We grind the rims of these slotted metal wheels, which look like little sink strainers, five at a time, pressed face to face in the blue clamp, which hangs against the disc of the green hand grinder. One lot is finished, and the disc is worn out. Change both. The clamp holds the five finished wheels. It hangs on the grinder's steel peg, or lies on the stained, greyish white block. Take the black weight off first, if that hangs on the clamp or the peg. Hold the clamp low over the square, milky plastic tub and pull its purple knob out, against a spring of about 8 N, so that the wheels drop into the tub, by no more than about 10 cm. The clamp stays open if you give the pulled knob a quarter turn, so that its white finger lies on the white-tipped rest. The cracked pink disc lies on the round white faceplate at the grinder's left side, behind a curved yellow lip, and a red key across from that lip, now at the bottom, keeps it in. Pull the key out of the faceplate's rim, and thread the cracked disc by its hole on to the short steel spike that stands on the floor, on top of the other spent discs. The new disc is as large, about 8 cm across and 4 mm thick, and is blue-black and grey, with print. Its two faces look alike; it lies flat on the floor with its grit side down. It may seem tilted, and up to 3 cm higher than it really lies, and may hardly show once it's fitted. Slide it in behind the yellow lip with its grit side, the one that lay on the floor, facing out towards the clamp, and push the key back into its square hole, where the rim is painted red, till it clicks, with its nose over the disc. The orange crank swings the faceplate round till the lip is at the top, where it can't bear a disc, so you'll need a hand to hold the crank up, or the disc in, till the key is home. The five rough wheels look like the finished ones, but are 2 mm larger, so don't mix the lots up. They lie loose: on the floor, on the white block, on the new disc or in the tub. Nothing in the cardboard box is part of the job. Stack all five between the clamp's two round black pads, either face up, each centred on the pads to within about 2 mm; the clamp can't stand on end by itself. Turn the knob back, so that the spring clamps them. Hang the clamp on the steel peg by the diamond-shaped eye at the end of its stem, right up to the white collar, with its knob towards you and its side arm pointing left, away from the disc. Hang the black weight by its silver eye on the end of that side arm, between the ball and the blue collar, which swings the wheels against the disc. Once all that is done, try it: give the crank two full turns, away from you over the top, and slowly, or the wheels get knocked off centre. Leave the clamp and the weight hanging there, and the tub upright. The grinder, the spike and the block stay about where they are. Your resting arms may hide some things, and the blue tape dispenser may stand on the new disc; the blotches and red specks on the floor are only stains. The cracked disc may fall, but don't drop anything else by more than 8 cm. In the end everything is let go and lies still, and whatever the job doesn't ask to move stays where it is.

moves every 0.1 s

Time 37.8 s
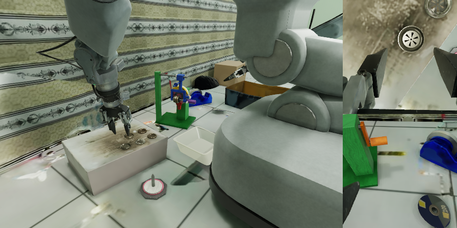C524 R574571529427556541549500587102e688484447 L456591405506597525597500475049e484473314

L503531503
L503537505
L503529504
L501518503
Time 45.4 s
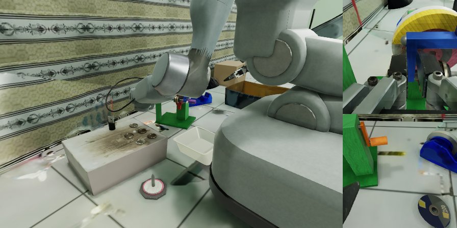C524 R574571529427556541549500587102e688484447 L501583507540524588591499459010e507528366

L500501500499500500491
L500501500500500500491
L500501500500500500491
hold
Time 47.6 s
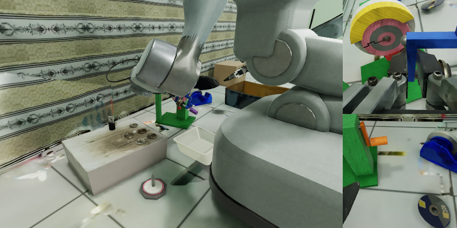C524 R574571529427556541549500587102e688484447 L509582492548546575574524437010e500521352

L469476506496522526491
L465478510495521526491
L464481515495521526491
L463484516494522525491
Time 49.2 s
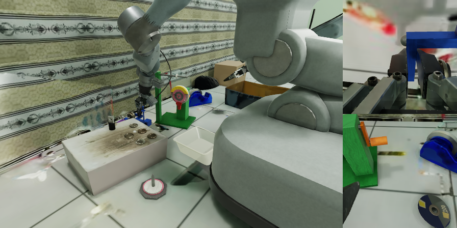C524 R574571529427556541549500587102e688484447 L455616500475596516451502413010e477506405

L495535492498500504491
L498526493
L499516498
L500511498
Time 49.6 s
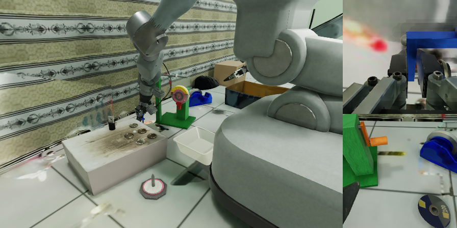C524 R574571529427556541549500587102e688484447 L453627498472595515451499413010e482508410

L500506498
L501503499
L501501500500500499519
L502501500500501499519
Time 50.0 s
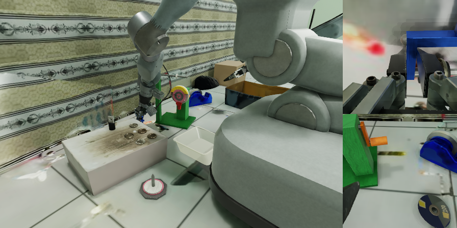C524 R574571529427556541549500587102e688484447 L453628498472595514451499413017e483508410

L502501499500501499516
L501500499500500500505
hold
hold
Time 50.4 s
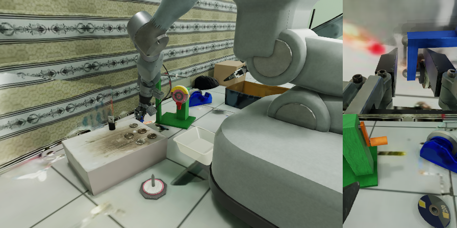C524 R574571529427556541549500587102e688484447 L453628498472595515451499413027e483508410

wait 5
R496501498498500497500 L502492498
R492502496496499493500 L504484497
R482502494493498489500 L509474499501499498500
R477504492491498485500 L513468500501499497500
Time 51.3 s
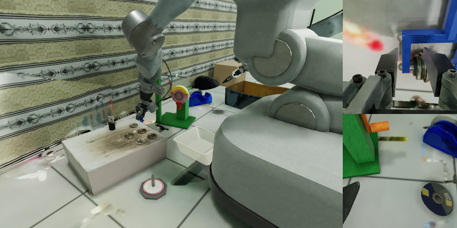C524 R571575527436569535548501587102e687487454 L455621495473595513452498412027e480508405

R467510491492498483485 L514470504504494492500
R461517490492499482485 L515475508506489486500
R457524489495500488468e469524572 L515477506507484480500
R458529491499499492476 L519477503507481477500
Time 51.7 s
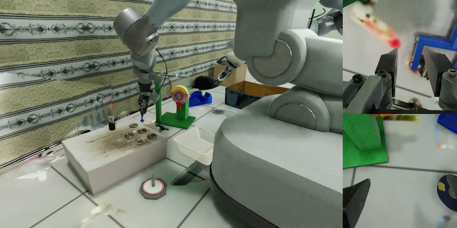C524 R557583524453583528549499587076e677498474 L463611497492598518471515406027e476507398

R460538486502499499465 L520477500507480476514
R456536486505499505476e470528511 L524479499508479476514
R454536478506499513470e477524498 L525481495508478476523
R450531477510497519481 L527482493508479476516
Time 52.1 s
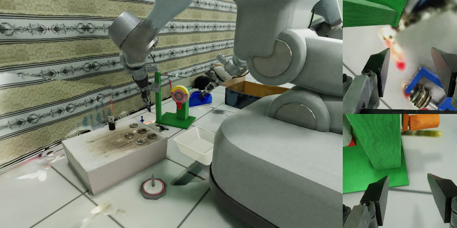C524 R537594519441573535548496588039e666508479 L473603496520593530508529405047e477510387

R457527473508495520487 L528483493508479476522
R463522473507494520500 L528483494508479476514
R472514482507496517500 L529484494508479476521
R478513483505496513500 L529484494508478476515
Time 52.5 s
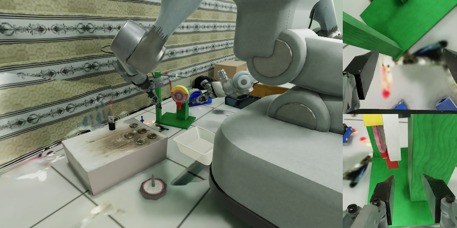C524 R522600509421549537542500591031e659516473 L485595494538578549547530417071e483515373

R485508490504497509500 L530484495508478476522
R491506495503498506500 L530484496507478476515
R496504497 L529483500507478476513
R498503498 L528482502508478477507
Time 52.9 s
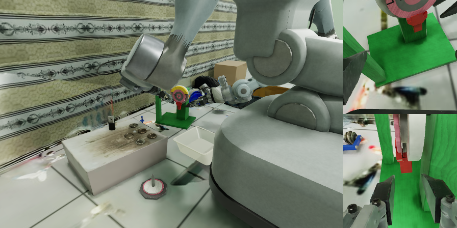C524 R519602507417542537540500592031e656518471 L496588494542557570579515440091e494521360

L525483504507481480500
L522485505505485483500
L512488506504489489500
L508492504503492493500
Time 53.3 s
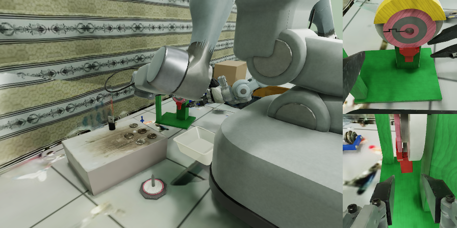C524 R519602507417542537540500592031e656519471 L504583496538544582590501457093e506524353

L503496502501496496500
L502498501
L499499501
L499499501
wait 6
R494503503 L504504509
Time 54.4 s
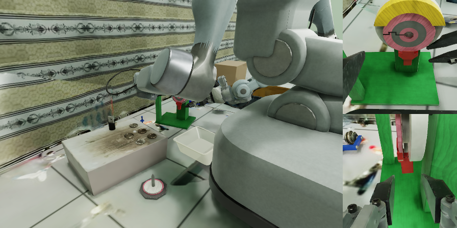C524 R518602507417542536540500592031e655519471 L504583497537542583591499460093e508525354

R488506506499501499500 L507508516
R480509509 L513513526
R476512511 L514517531
R482511509 L512514526
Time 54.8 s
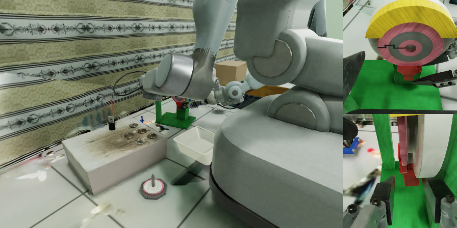C524 R510605510417542537541500591031e648523471 L509587507537542583591499459093e510528362

R490508507 L507511516
R497505504 L501507506
R499502503 L501503502
R501501503500500500477 L500501501500500500470
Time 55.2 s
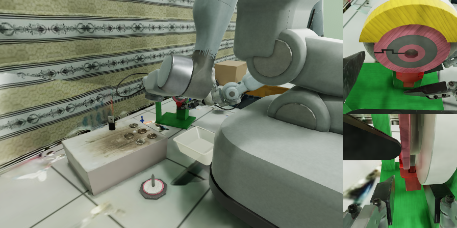C524 R508607510417543536540500592030e645524472 L510589510537542583591499459093e510529366

R501501503500500500477 L500501501500501500470
R501501503500500500484 L501500501500501500478
R501501502500500500492 L501500500500500500489
R501500502500500500492 L501500500500500500489
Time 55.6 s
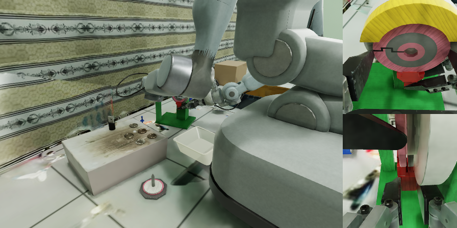C524 R508607511417543536540501592016e645524472 L510589510537542583591499459076e510529366

R501500502500501500492 L501500500500500500489
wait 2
R501505501
R501510501
R501516501 L501504500
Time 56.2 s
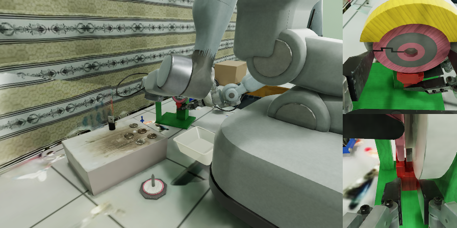C524 R508609511417542537541501591016e644525471 L510589510537542583591499459076e510529366

R501517500 L501508500
R500516500 L500509499
R500515500 L499508499
R499509499 L499505500
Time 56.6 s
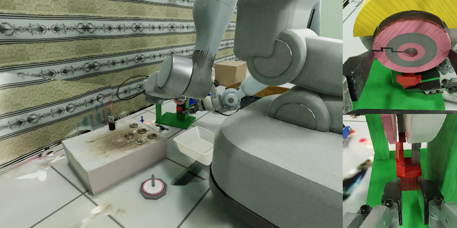C524 R509615512418543537542500591016e641526471 L510592510538542582591499459076e510529367

R498503497 L498502500
R497499496 L498500500e495498499
R497499497 L498500500
R497499497 L498500500
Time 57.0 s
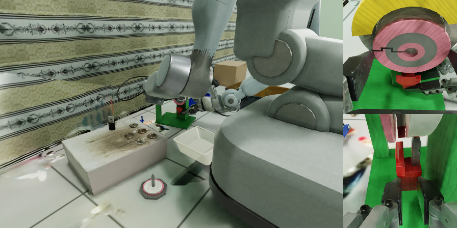C524 R509615512418543537542500591016e641526471 L511593510538543582591499459076e509529367

R497499497 L498500500
R498499497 L498500500
R499499498
hold
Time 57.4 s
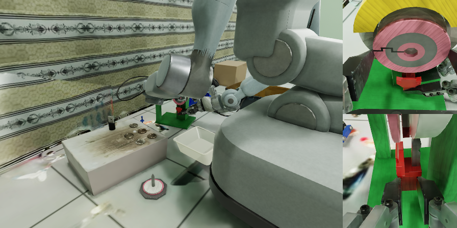C524 R508615511417543537541500591016e640526471 L510593510537542582591499459076e509529367

hold
hold
hold
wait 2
R500505496500496500490 L497500495
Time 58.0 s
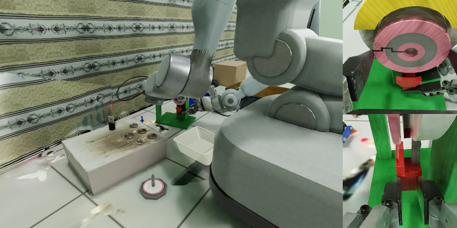C524 R508615511417542536540501592016e640526471 L510593510537542583591499459076e509528366

R500509493500492500490 L495500489
R502516492501487500490 L492500480
R502521490501484500490 L491500474
R503522492501487499490 L490500477
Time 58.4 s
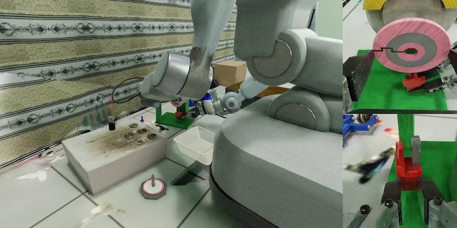C524 R507620505411541520522501598016e638526475 L506593502537543582591499459076e508527361

R504519496501490499490 L493499482
R502513499500495500490 L498498491
R501510502 L500500496
R500505501 L502499499
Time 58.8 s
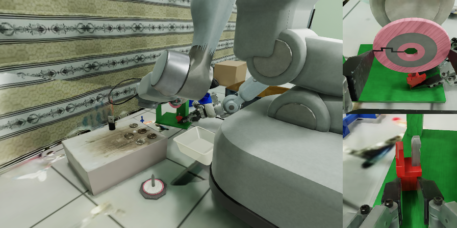C524 R508625504410541514515501599016e634527477 L504593499537542583591499459076e507526358

R501502501
R500501502500500500514
R500501502500500500513
R500501502500500500511
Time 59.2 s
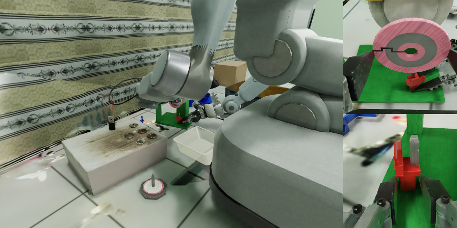C524 R508626504410541513515501599026e634527477 L505592498537542583591499459076e507526358

hold
hold
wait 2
R507497499 L498500494498500502490
R514493498 L496498487496501504490
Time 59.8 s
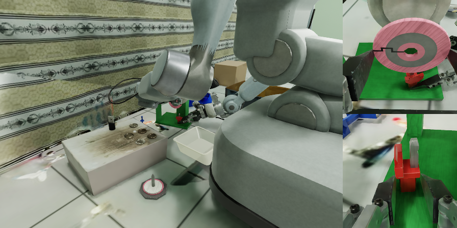C524 R509625504410541513515501599028e636526478 L505593496537545581591499459076e507525355

R526490498 L492495476493502508490
R533487498 L490493469491502511490
R533488504501499495500 L488491458488502515490
R531491511501497491500 L488490450485503517490
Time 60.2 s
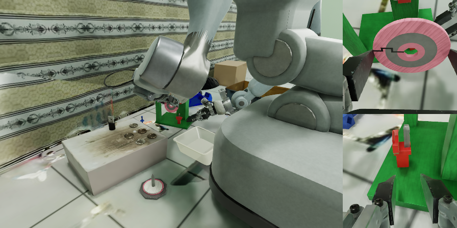C524 R522621504412546512514500599028e648520481 L499592481529564571590508456076e502518344

R532488524501495487505 L487489443483503519490
R537490529502493483505 L488489440482502520490
R543488536503492481522 L491492438482503520490
R545487538502491480519 L491494438482503519490
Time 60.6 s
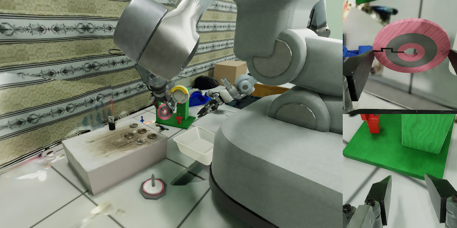C524 R539619516426567505503496600042e658507493 L491591454508587549585520450076e496506329

R546485543503490479532 L490498438482503519490
R545485544503490479523e510467529 L490500438481503518490
R545486543503490479534e505471526 L492504437481503517490e559520481
R545487544502491479523 L489506434481501516490e561517481
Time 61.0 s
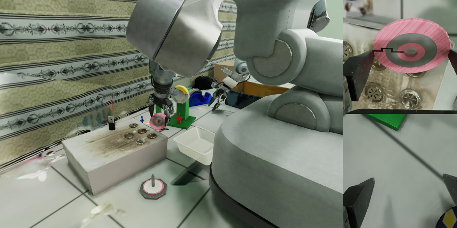C524 R559615532451587498487495599080e662494505 L485592429485596524575527440076e503503322

R543487544502492479524 L487509428480502515490e538500481
R540489540502493480513 L489510434481504512490
R532492532501494483508 L487513436481507510490
R526493527501496486500 L486515436481508509490e503486487
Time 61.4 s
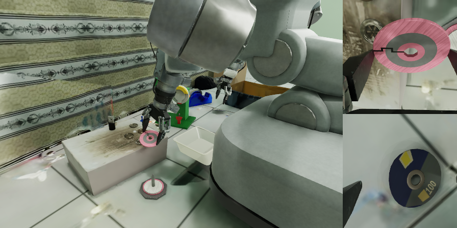C524 R574611546476597495476499597098e658488513 L478596402468595500566522428076e509500315

R517495519501497491500 L485518438481509506490e508490488
R512497513501498494500 L488519442482509502490
R507499507500500496500 L485515453485509501490
R503499503 L488514462488509499490e504495495
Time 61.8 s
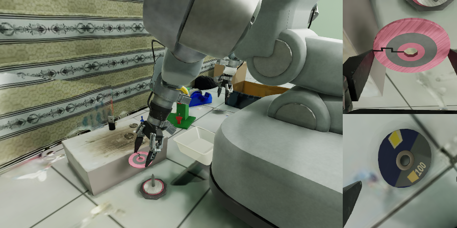C524 R578610550483598495474501597098e656486516 L473602381463591483555506416076e509496312

L492510475492506499490e513502496
L495507482494503499490
L497503492497502499490
L497501497
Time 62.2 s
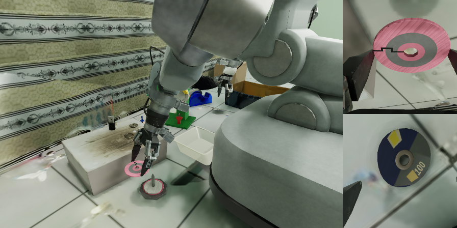C524 R578610550484599495474501597098e656486516 L472604375464591478551500414076e512496311

hold
hold
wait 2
L506504505
L513507509
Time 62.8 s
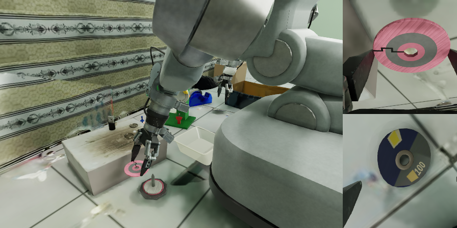C524 R578610550484599495474501597098e656486516 L472605376463591479550500414076e513497312

L525512513501500500490
L529514515e533523509
L525517512e536522509
L518518506
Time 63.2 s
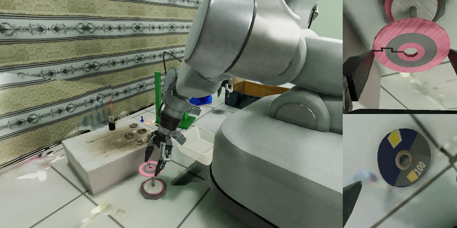C524 R578610550484599495474501597098e656486516 L481610381463591480550501413076e522504315

R499509500 L505516501
R498517499 L503516501e518510506
R496531497 L500516499e521509506
R495540499 L502516497
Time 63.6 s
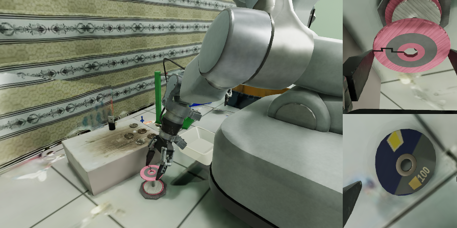C524 R577619549484599495474501596098e653491515 L482615382463590480551502414076e528508318

R495539499 L502523497
R497533501 L502532497
R500500500 L500500500500500500490
R500500500 L500500500
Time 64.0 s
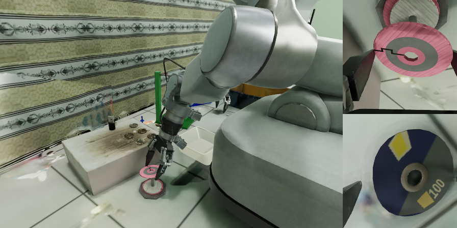C524 R576628547484599495474501597098e648498513 L482614382462590480550502414075e528508317

R497501503 L500506503501500500490
R497505500 L501498500500500500490
L501498500500500500490
R499499502
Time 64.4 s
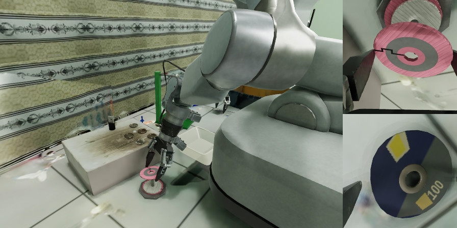C524 R575628548484599495474501597098e647498513 L482616383462590480550502414075e529509318

R499499502
R499499502
R499499502
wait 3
R500503502 L500497499
R500507504500500501500 L501493499
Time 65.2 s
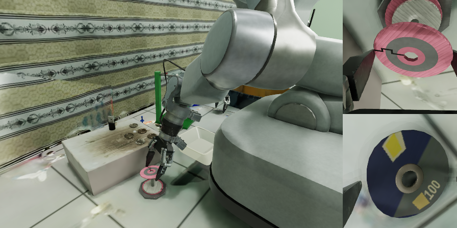C524 R575629549483598495474500597098e647498513 L482615383462590480550502414075e529508318

R499508502 L501493497
R500507500 L501496496e513498497
R499505499 L501499496e516500499
R499503498 L502500498
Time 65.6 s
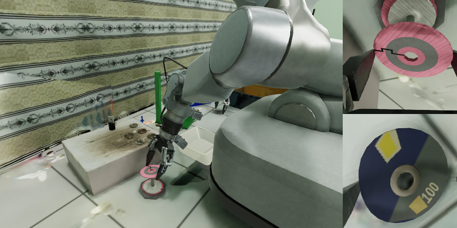C524 R575631550483598495474500597098e646499513 L482613381462590480551502414075e532508317

R499502498500499500466
R500502498500499500466
R500501498500500500474
R500503495499500500488 Le507501501
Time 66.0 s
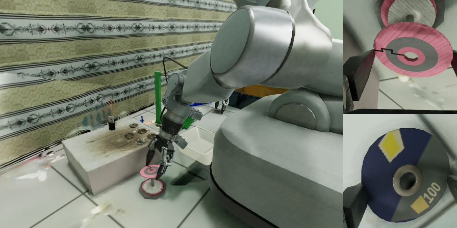C524 R575630550483598496474499597077e646499513 L482613381462590480550502414075e533508317

R500502495499500500488 Le507501501
R500502495500500500488
R500502495
R501502496
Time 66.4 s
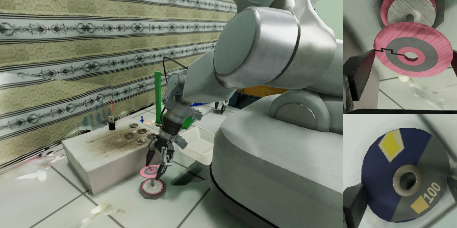C524 R574631550482598496474499597077e646499513 L482613381462590480550502414075e534508317

R502502498
R502502498
R502502498
R502502498
R502502498
R502502498
R502502498
R502502498
R502502498
R502502498
R502494498 L500504500
R502486498 L500507500
R497478495498499502490 L500509500
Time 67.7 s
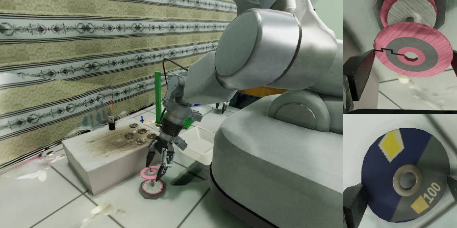C524 R575628548483598495474501597077e648498513 L482615381462590480550502414075e535509318

R491474493497498504490 L499509501
R484476482494496508490 L500509500
R479478473491495512490 L500509500e507504504
R475475462489494515490 L501511500e508505505
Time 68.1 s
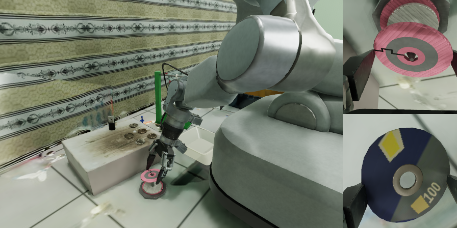C524 R568619539470594483468507595077e652494513 L482618382462590481550502414075e536510319

R473471458488494517490 L499511499
R471468453487493519490 L498513498
R472467452488493520490 L499514500
R473466451489493519490 L500514500
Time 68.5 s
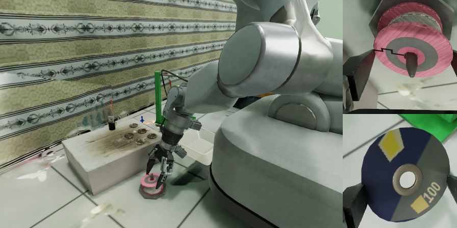C524 R557606519449578463456514589077e657493511 L482623381462590480550502414075e537512321

R474465451489493519490 L500512500
R473464451490493520490e506509486 L501507499
R474465450490493519490e504513485 L501503500
R474463448490494520490 L500502500500500500523
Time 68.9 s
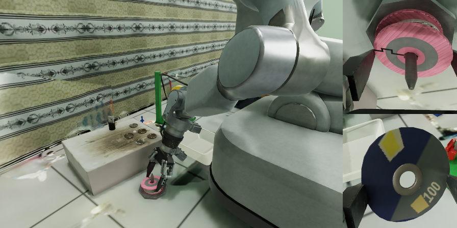C524 R546592498435554447444513582077e659496506 L482626381462590480550502413076e537513322

R475463450490494520490 L500502500500500500523
R477463449490494519490 L500501501500500500518
R476462449490494519490 L500501501500500500506
R479464452491494519490
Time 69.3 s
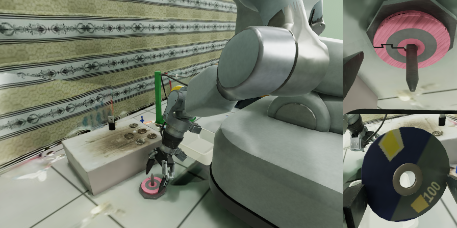C524 R537577478429527435434507575077e657503501 L482626381462590480550502413096e537513322

R480467455492495518490
R485474463493496514490e493521479
R488478470494497511490e493520479
R491485483496499507490
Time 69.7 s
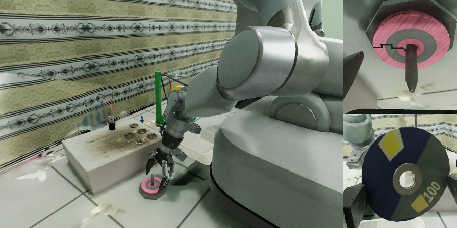C524 R531567463430507429429501570077e654510494 L482626381462590480550502413096e537513322

R494490490497499505490
R497494496
R497497499
R498498502
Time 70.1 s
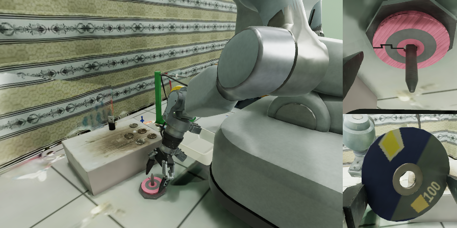C524 R530565461430503428428500570077e653512492 L482626381462590480550502413096e537513322

R499498502
R499499502
R499499502
R499499501
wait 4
L500491500
L500483500
L499470500
L499461500
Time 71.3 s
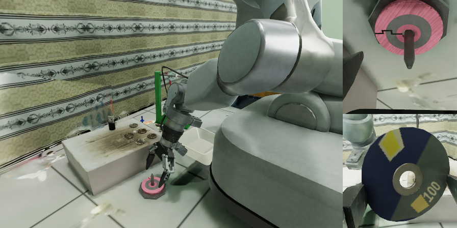C524 R530565461430503428428500570077e653512492 L482618381462590480551502414096e536511320

L501462506502499497500
L504468512503498493500
L507473521505496486500
L508476528506494481500
